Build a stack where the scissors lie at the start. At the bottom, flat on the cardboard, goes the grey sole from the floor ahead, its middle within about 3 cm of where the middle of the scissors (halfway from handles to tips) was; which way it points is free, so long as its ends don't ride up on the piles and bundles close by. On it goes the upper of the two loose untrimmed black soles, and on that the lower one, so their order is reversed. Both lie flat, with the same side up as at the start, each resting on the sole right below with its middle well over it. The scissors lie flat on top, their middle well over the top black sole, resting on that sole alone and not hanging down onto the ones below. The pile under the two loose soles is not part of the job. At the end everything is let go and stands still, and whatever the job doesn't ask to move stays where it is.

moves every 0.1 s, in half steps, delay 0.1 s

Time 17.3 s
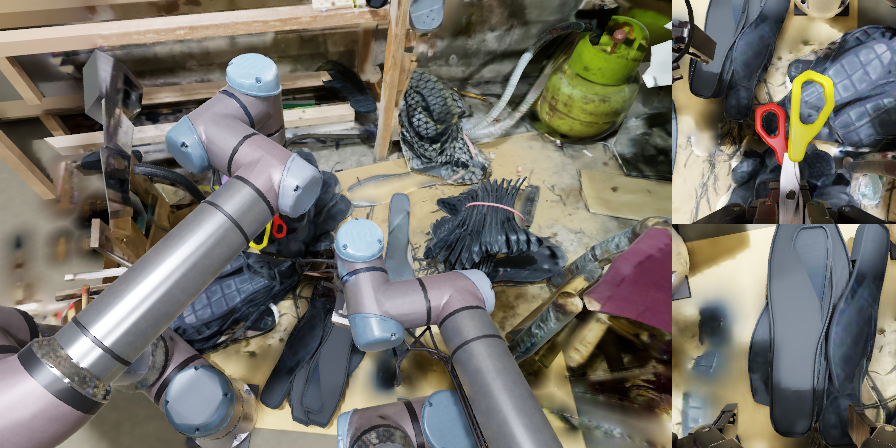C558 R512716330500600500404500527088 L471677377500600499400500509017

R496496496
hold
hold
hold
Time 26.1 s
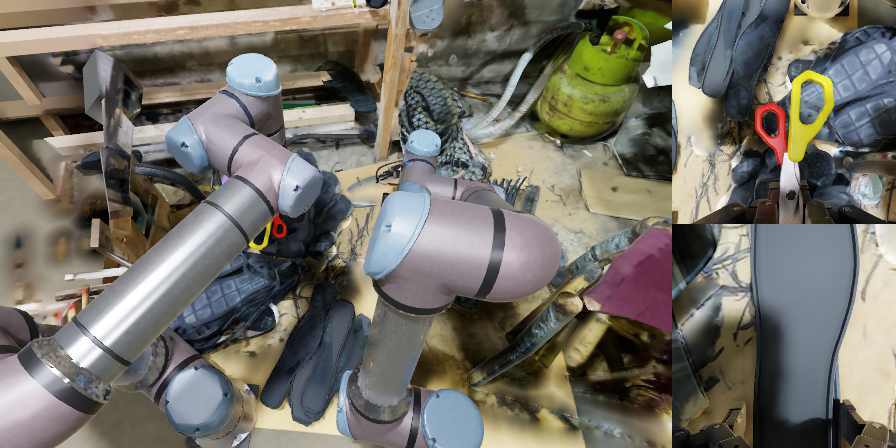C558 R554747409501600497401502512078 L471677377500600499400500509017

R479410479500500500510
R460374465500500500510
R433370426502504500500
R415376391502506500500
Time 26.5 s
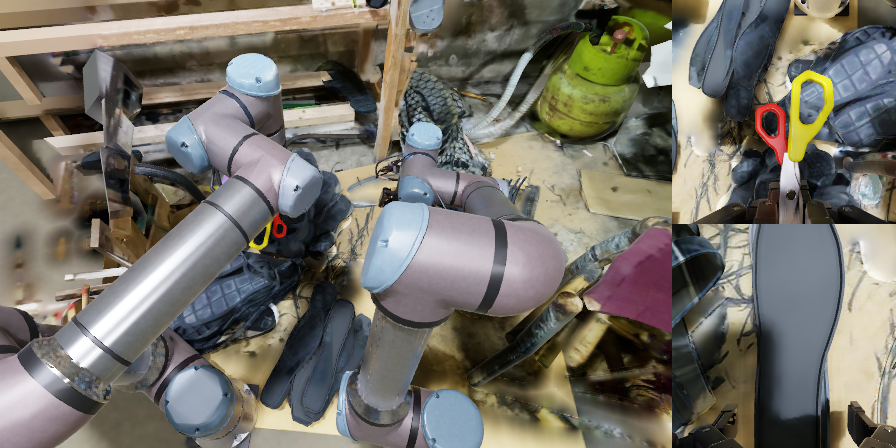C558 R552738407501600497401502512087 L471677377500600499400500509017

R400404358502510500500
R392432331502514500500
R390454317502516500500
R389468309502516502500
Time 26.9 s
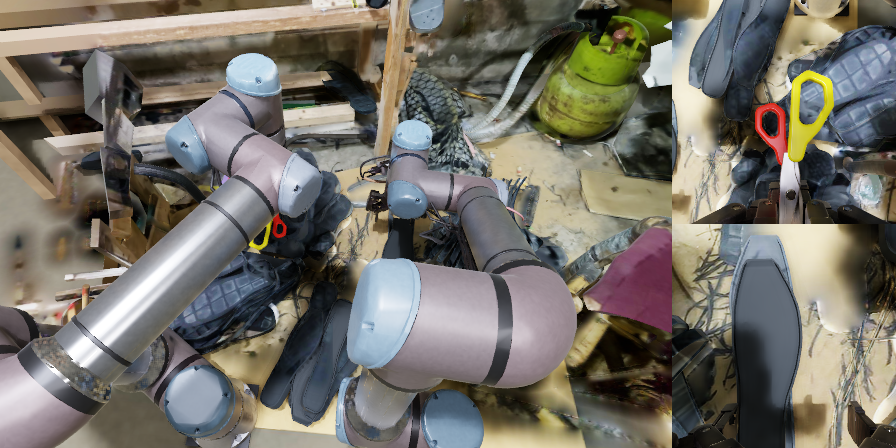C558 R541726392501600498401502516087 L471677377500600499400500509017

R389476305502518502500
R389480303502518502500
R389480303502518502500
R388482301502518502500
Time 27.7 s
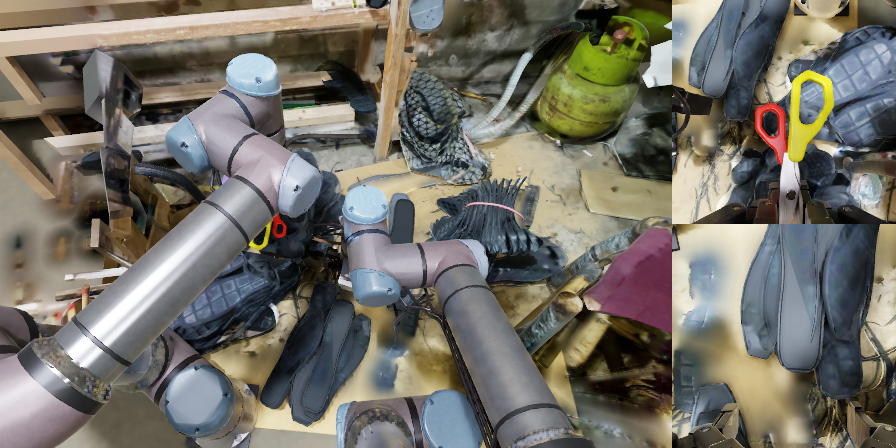C558 R514719346500600500405500530087 L471677377500600499400500509017

R456494415500508500500
R472498448
R486500471
R493500484
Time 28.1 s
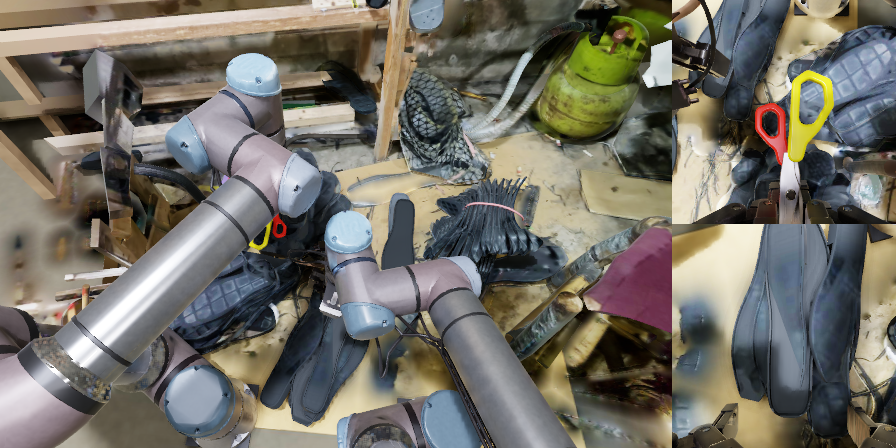C558 R508718334500600500406500533087 L471677377500600499400500509017

R497500492
R498500494
R500502496
hold
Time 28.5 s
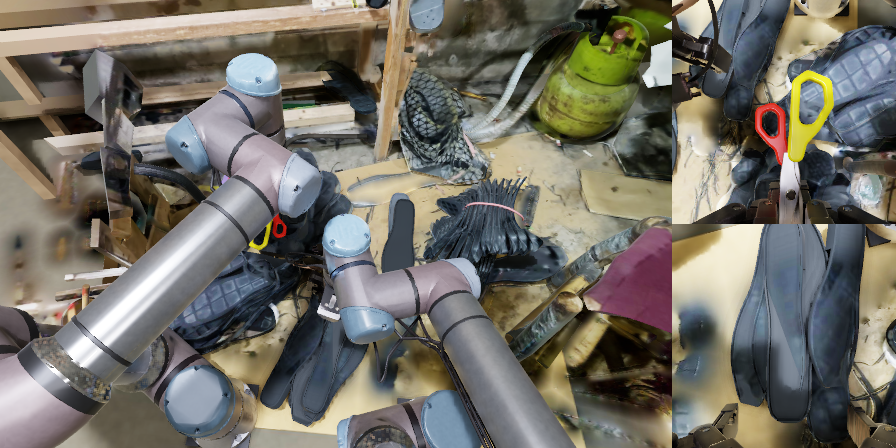C558 R507718333500600500406500534087 L471677377500600499400500509017

hold
hold
hold
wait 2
R503522508500500500488
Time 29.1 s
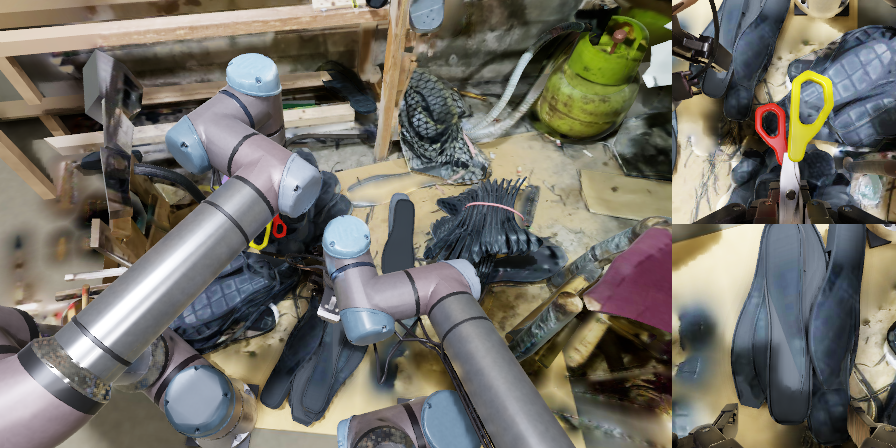C558 R507718333500600500406500534087 L471677377500600499400500509017

R503544512500500500488
R505580520500500500488
R508608524
R507616520
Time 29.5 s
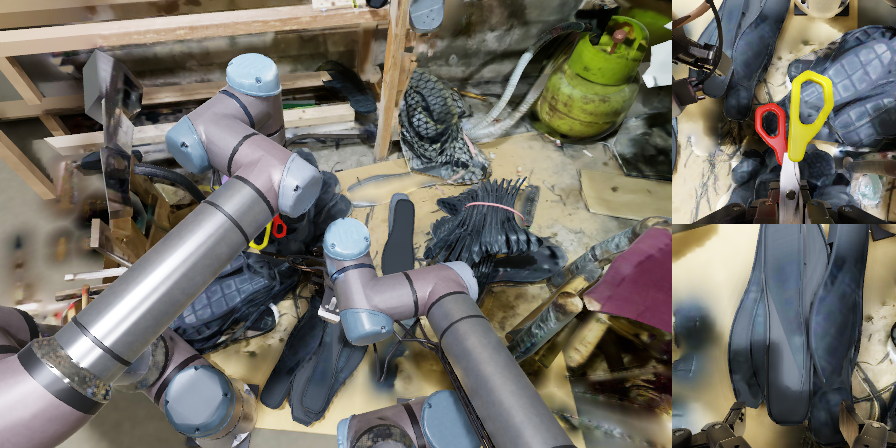C558 R507723334500600500406500534076 L471677377500600499400500509017

R507616516
R505602508
R502586504
R502568500
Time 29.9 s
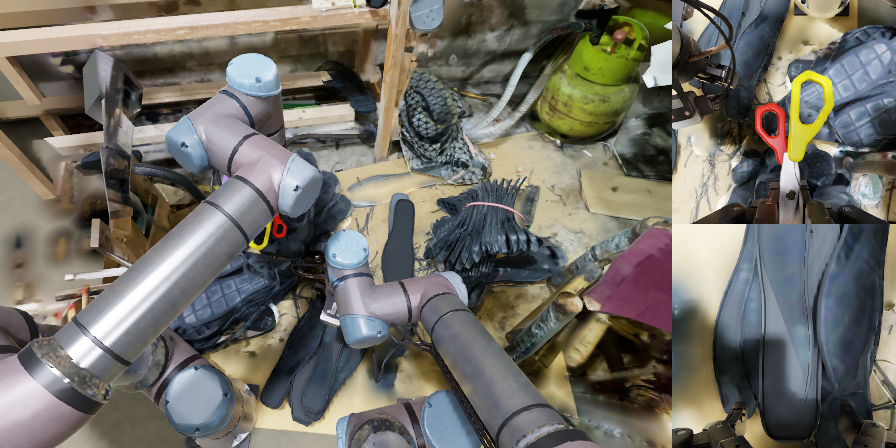C558 R508736336500600500406500534076 L471677377500600499400500509017

R502554500
R502536500
R500524500
R500514498
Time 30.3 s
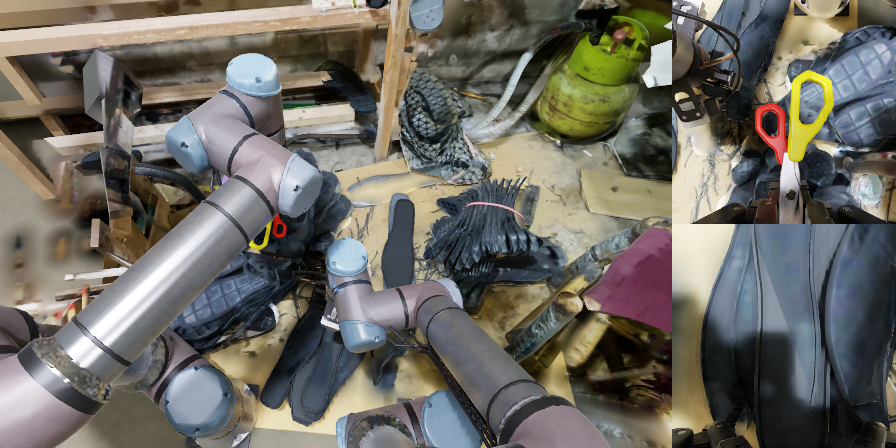C558 R508743337500600500406500534076 L471677377500600499400500509017

R500508498
R500504498
hold
hold
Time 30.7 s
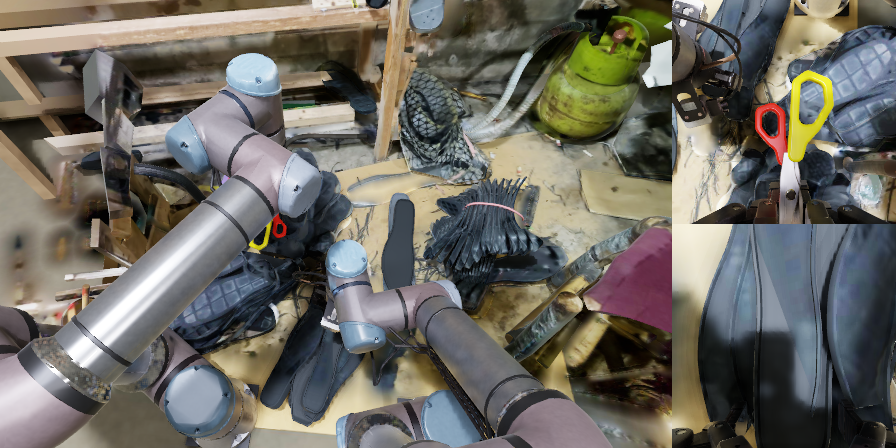C558 R508744337500600500406500534076 L471677377500600499400500509017

hold
R500500500500500500460
R500500500500500500460
R500500500500500500460
hold
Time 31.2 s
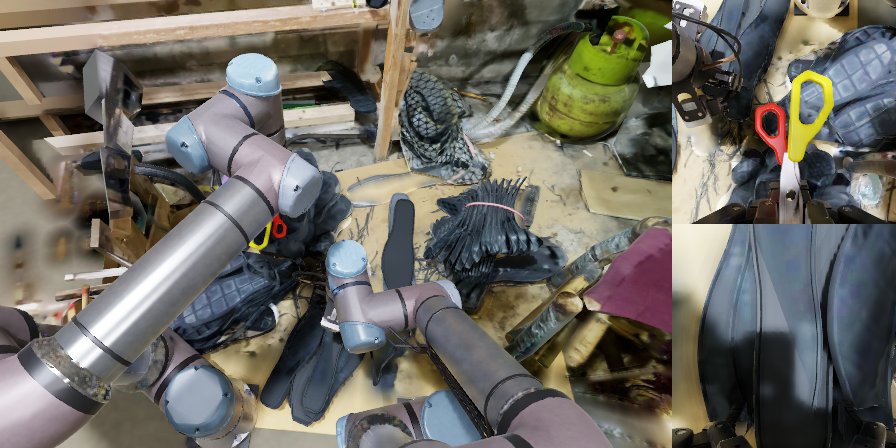C558 R508744336500600500406500534068 L471677377500600499400500509017

R500500500500500500460
R500500500500500500460
R500500500500500500460
R502480504
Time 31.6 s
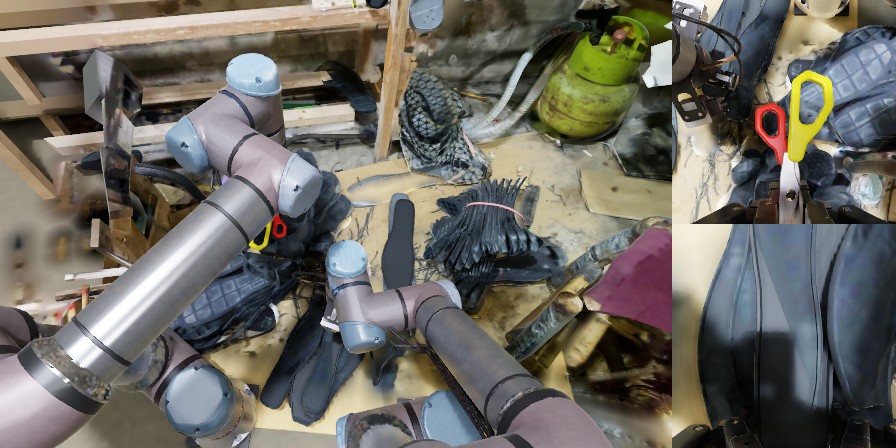C558 R508744336500600500406500534060 L471677377500600499400500509017

R505460510
R525434542500498500490
R543416575502496500490
R568424618504492500490
R586440649504488500490
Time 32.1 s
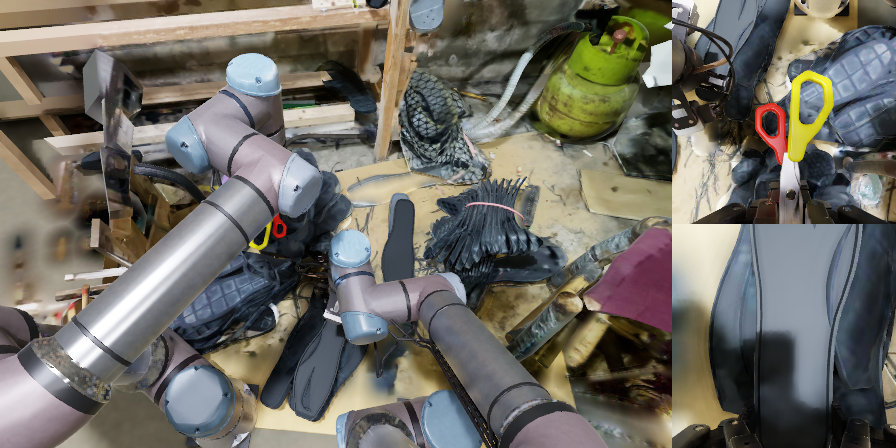C558 R510738340500600500406500533060 L471677377500600499400500509017

R602456672506486500490
R611470685504484500490
R615478691506484498490
R617482695506482498490
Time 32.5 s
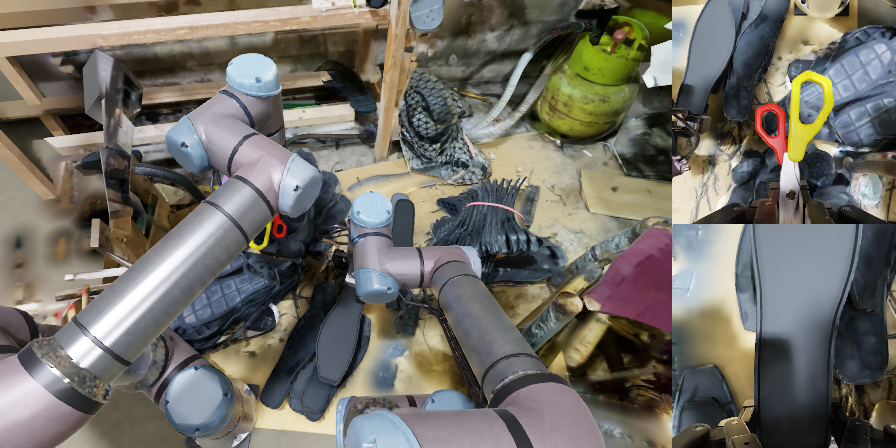C558 R520733356500600501404500529060 L471677377500600499400500509017

R617484697506482498490
R619484696506482498490
R620486698506482500490
R620488698506482500490
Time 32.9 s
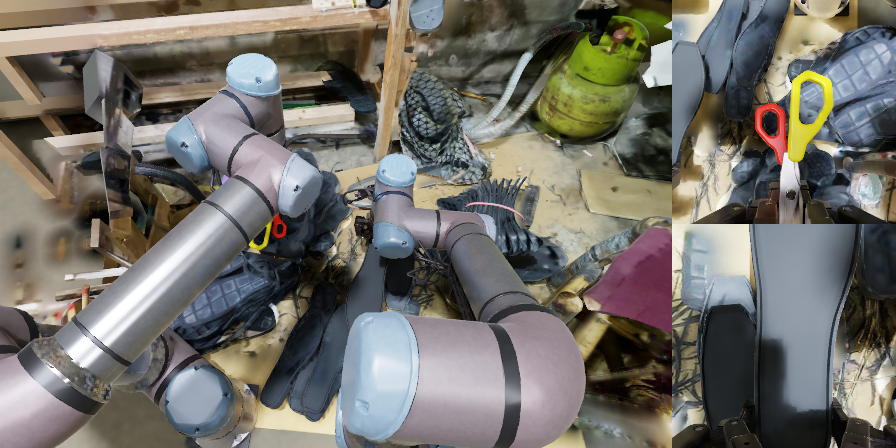C558 R535730383501600504402500521060 L471677377500600499400500509017

R613508689506484500490
R606528677504486500490
R586544641504490500490
R565552608502494500490
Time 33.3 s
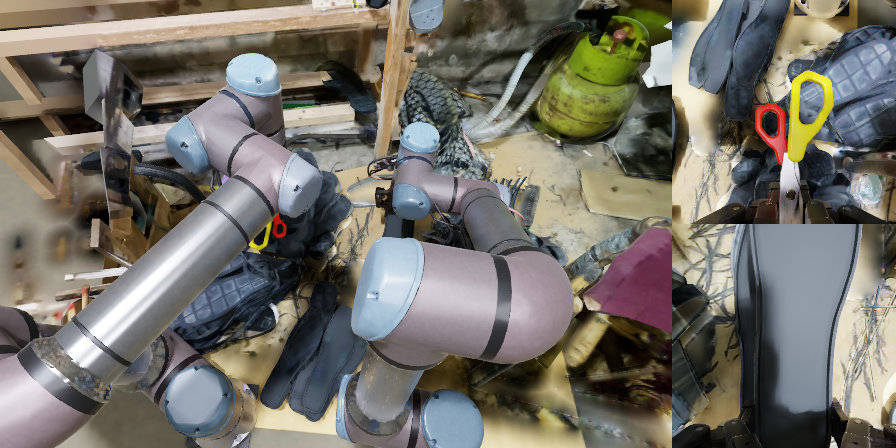C558 R548731405500600506401500514060 L471677377500600499400500509017

R543542569
R527528540
R516516523
R509508511
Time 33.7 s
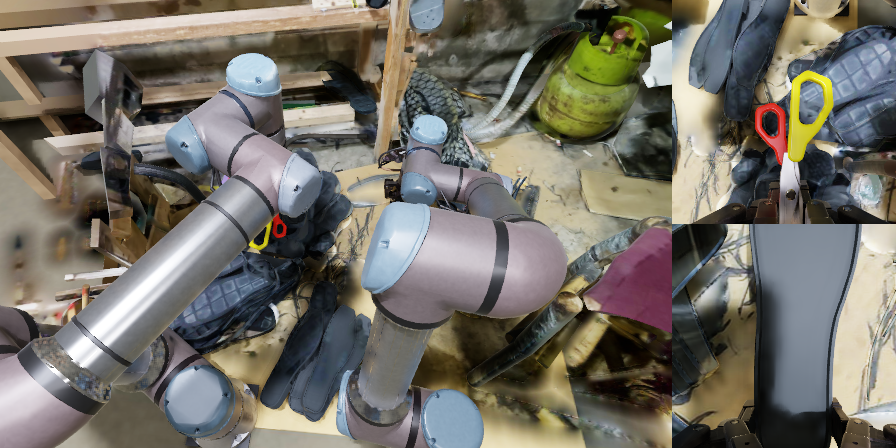C558 R554736415500600506401500512060 L471677377500600499400500509017

R507502508
R504500506
R504500504
hold
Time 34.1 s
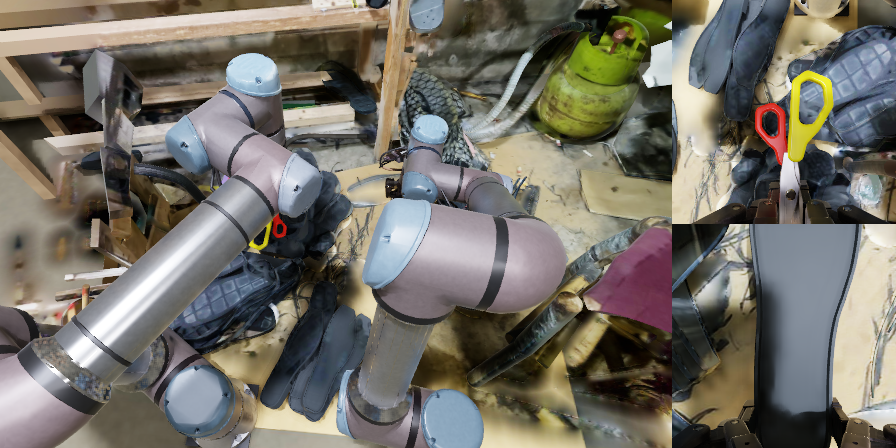C558 R555737416500600506401500512060 L471677377500600499400500509017

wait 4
R498512498
R498526498500502500490
R498532496
R498536496
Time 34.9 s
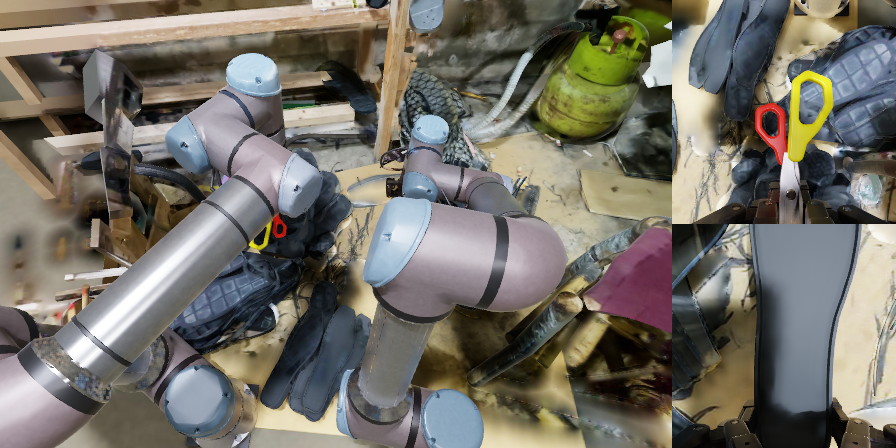C558 R555738417500600507401500512060 L471677377500600499400500509017

R498528496
R498520496
R498512496
R498508498
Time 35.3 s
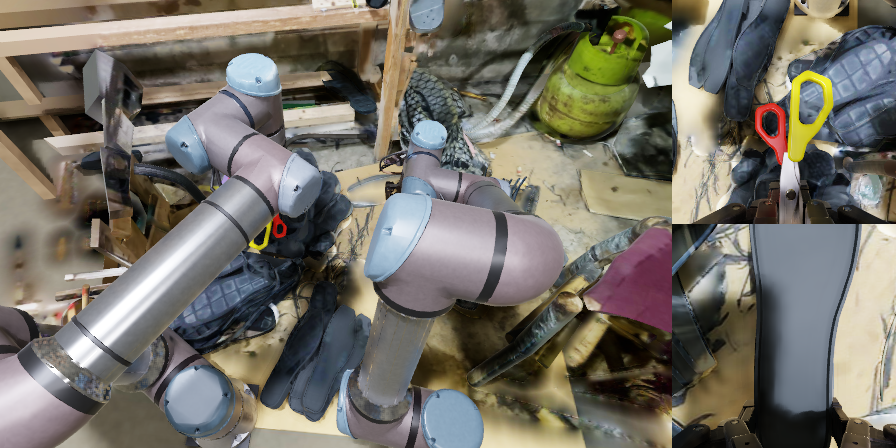C558 R555741417500600507401500513060 L471677377500600499400500509017

R498504498
hold
hold
hold
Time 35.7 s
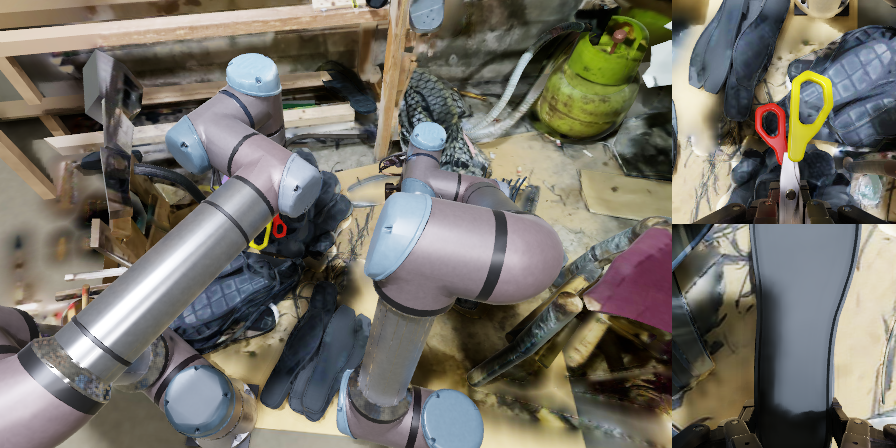C558 R555742416500600507401500513060 L471677377500600499400500509017

hold
R500498500500500500518
R500496500500500500518
R500496500500500500518
R500496500502500500518
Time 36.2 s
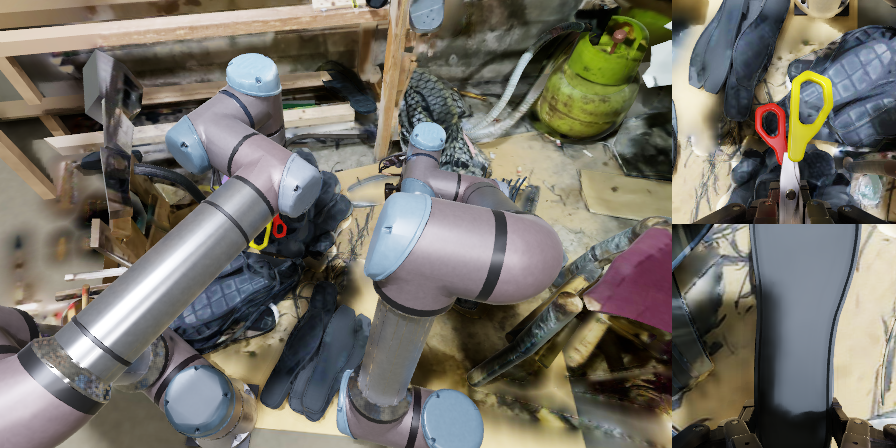C558 R555742416500600506401500513062 L471677377500600499400500509017

R500496502502500500515
R500496502
hold
hold
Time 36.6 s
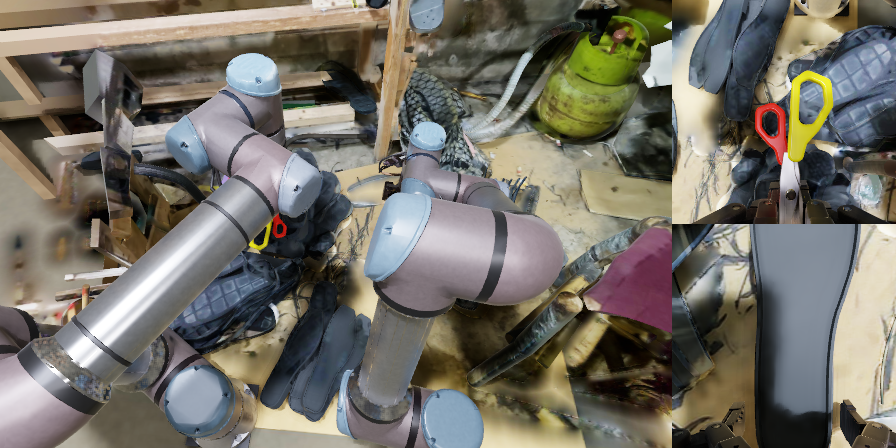C558 R555742416500600507401500513078 L471677377500600499400500509017

hold
hold
hold
R502476500500500500510
R504452500500500500510
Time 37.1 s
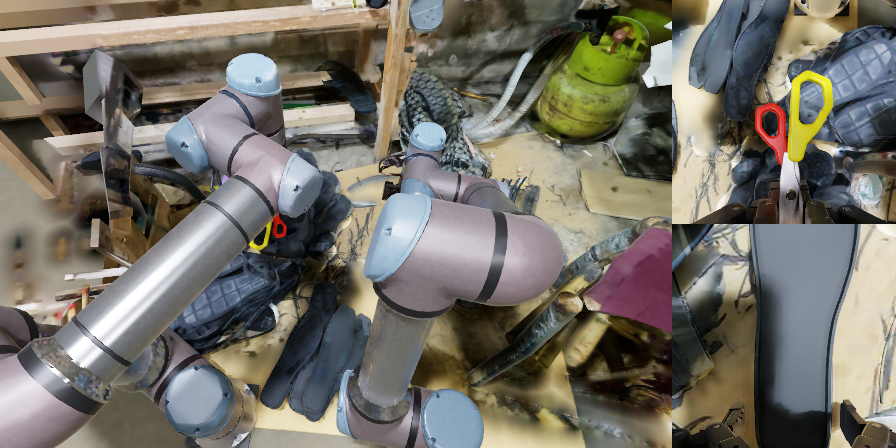C558 R555741416500600507401499513078 L471677377500600499400500509017

R522408499506500498510 L522510505
R542370497512500497509 L543522509
R564338496518498497500 L585542518498502498490
R578316493522498497500 L622560526
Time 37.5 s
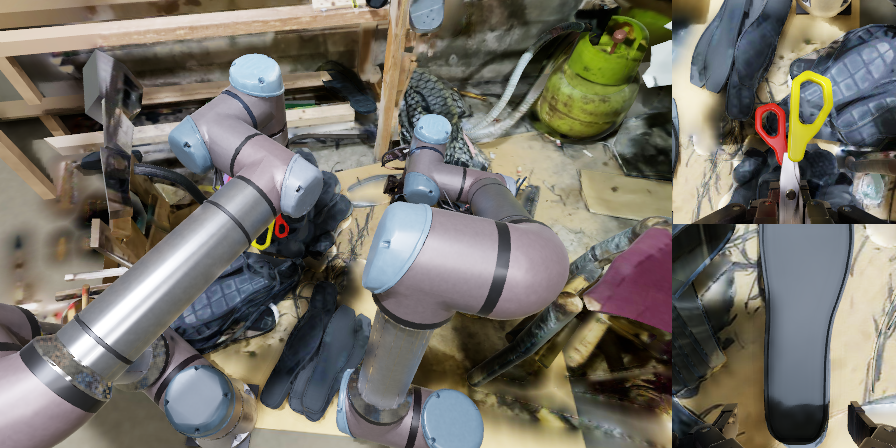C558 R557732416501600509401500513088 L473678377500600500400500509017

R588302492526496496500 L654576532496502498490
R592296490526496496500 L675586536496504498490
R594292490528496496500 L687592538494504496490
R596290490528496496500 L693592539494504496490
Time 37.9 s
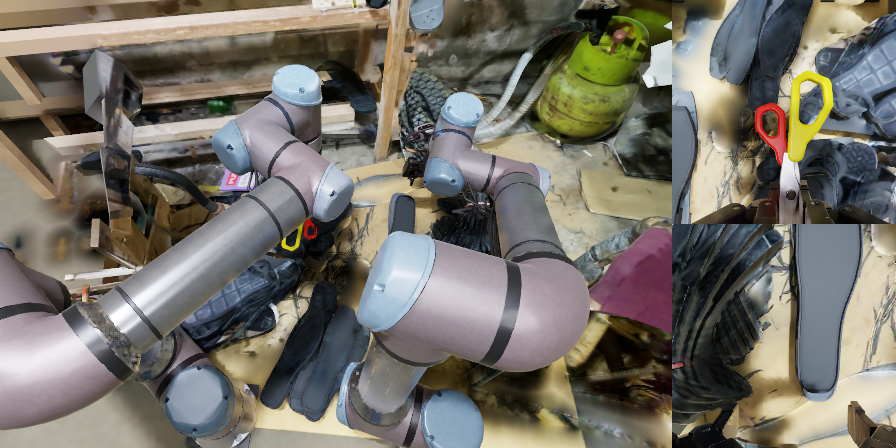C558 R566710415502598519401500511088 L490686381500600498400500510017

R596290490528498498500 L695594539494504496490
R596290490528498498500 L697596541494504496490
R592296490528498498500 L697598539496504498490
R590302490528496496500 L695602539496504498490
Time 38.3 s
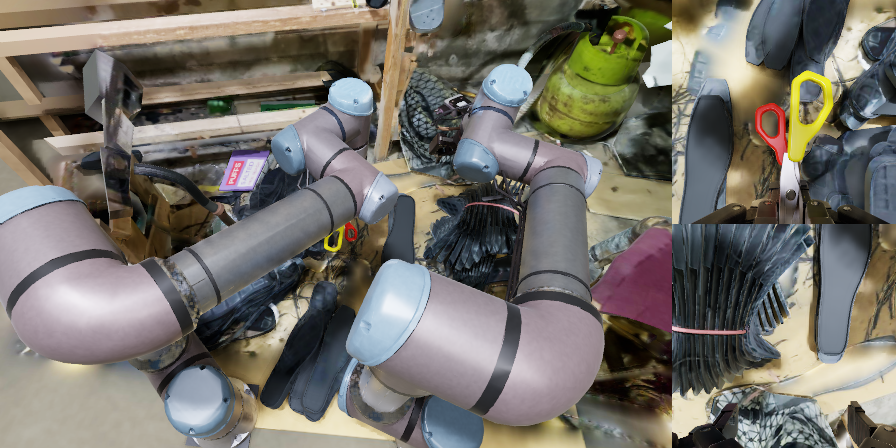C558 R578685414503595531400500510088 L513697386502600496401502511017

R574334491522498497500 L687616534
R560366492518498497500 L676630528496504498490
R540410493512498497500 L654644520
R524444496508498499500 L633654513
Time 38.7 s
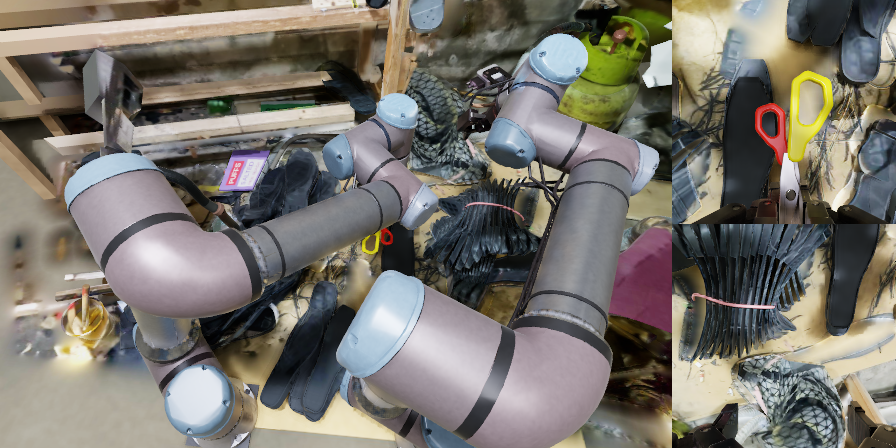C558 R587664413503592540400500509088 L535711390502600494401503513017

R514470497 L601636505
R508484499 L572616501
R504492500 L546580499
R502496500 L526550498
